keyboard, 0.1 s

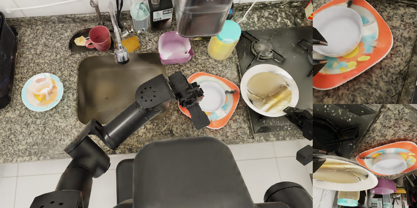R 462 828 246, -46 56 69, -31 -83 47, 4. L 145 884 308, 33 93 14, -85 36 -38, 22. Camera 957, 0 95 31, 100 0 0

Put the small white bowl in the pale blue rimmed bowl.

R> x4
